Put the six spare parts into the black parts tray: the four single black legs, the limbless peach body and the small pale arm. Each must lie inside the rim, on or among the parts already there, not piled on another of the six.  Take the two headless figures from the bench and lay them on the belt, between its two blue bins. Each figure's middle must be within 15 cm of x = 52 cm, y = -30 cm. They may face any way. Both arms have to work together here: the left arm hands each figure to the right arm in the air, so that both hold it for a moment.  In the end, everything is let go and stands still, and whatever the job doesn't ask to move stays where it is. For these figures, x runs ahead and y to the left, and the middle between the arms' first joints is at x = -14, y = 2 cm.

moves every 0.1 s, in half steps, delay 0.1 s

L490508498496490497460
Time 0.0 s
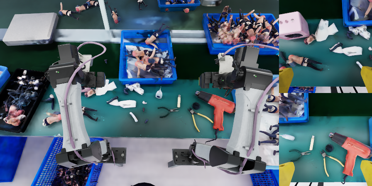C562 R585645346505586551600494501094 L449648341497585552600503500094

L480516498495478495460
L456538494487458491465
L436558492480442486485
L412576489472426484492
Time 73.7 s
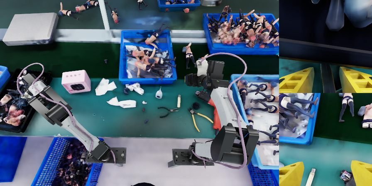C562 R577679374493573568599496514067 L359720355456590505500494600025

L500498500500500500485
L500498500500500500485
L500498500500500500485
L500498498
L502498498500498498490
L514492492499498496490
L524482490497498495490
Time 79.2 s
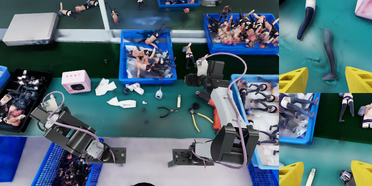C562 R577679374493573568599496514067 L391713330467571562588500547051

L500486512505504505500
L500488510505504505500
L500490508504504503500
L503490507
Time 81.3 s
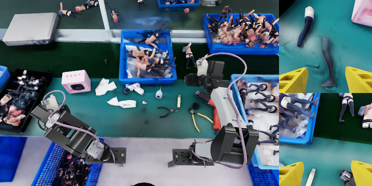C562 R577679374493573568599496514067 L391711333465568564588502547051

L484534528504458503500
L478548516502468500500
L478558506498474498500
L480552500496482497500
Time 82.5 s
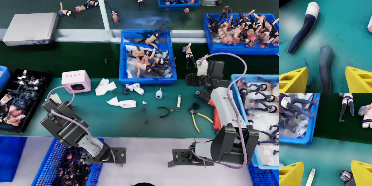C562 R577679374493573568599496514067 L389720340454568557579502561051

L497518495498494500500
L499516494498494498500
L501510494
L501506494
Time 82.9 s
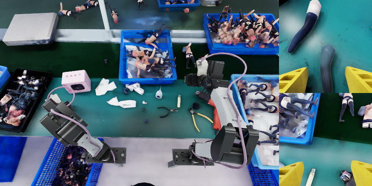C562 R577679374493573568599496514067 L388721340453568556578503563051

L501506496
L502504498
hold
hold
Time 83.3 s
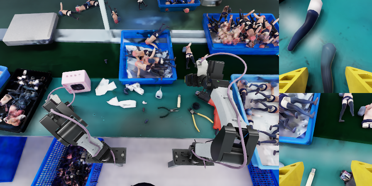C562 R577679374493573568599496514067 L388722340452568556577502563051

hold
hold
L500500500498500500460
L500500500498500500460
L500500500500500500467
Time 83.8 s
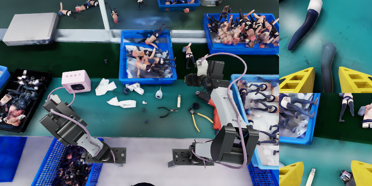C562 R577679374493573568599496514067 L388722340452568556577502564025

L500500500500500500482
L500500500500500500483
L500500500500500500483
L505504497498500498490
L507508495497500495490
L514504489493500493490
L519496485490502488490
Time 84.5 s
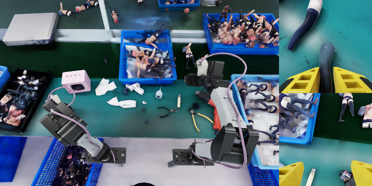C562 R577679374493573568599496514067 L388722340452568555577502564018

L511454486492496490490
L498412487495490495490
L452392515500480502490
L413394540501470504490
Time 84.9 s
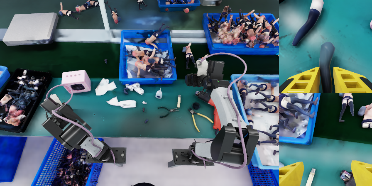C562 R577679374493573568599496514067 L389715339453571552576502565018

L387430555500462500490
L382464552495458495490
L384488549494454491490
L383488548493454493490
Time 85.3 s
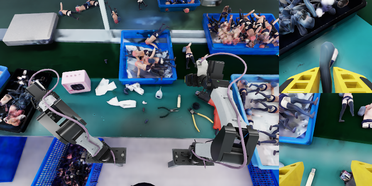C562 R577679374493573568599496514067 L370702351443568546564503577018

L383482559494456497490
L385480565496458499490
L400488574498462500490
L413496581498466500490
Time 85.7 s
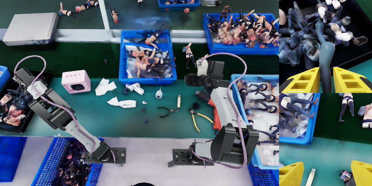C562 R577679374493573568599496514067 L349699365435568534548503588018

L432506585500474502490
L444512587501480504490
L465532563502484502490
L475548544502488502490
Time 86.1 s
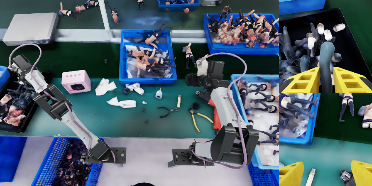C562 R577679374493573568599496514067 L336699383429564530539501592018

L489560512496490497490
L492558498494492497490
L494540491496494499490
L494522491
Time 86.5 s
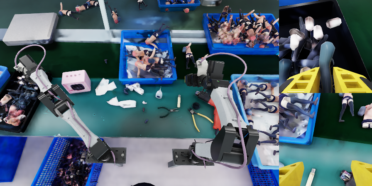C562 R577679374493573568599496514067 L336708388429565527537501593018

L493512493
L491498494
L488484500503496507490
L488484498503496505490
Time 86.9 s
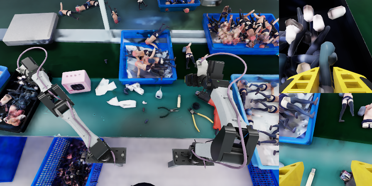C562 R577679374493573568599496514067 L336712387430567526536502593018

L490484498501496504490
L488484498501496504490
L490486500
L494490499
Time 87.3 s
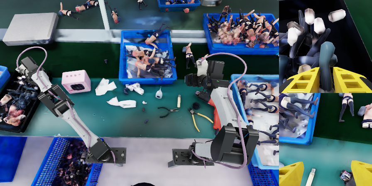C562 R577679374493573568599496514067 L336711387429566526536502593018

L498504498
L500510498
L502508498
L502508498
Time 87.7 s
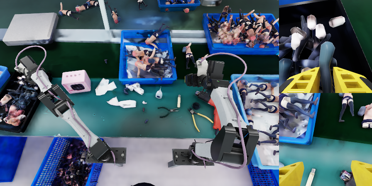C562 R577679374493573568599496514067 L335709387428564525535502594018

L502508498
L502506498
L502506498
L500504498
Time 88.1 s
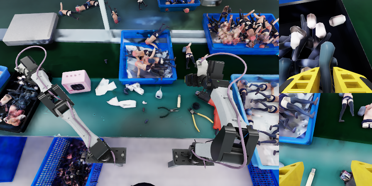C562 R577679374493573568599496514067 L335710387428565525535502594018

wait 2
L500502500500500500515
L500502498500500500515
L508490500500502500513
L514478501500506500500
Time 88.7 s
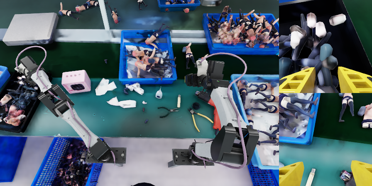C562 R577679374493573568599496514067 L335710387428565525535502594031

L539444499498524502500
L557400499499542504500
L588400458494568499500
L602418424493590496500
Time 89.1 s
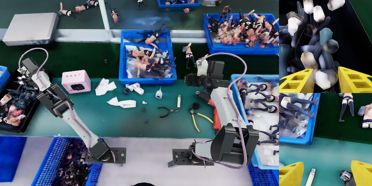C562 R577679374493573568599496514067 L342711383434570528544506590031

L608448395494600497500
L598466385500604498500
L589474399507598504500
L588476415513594507500
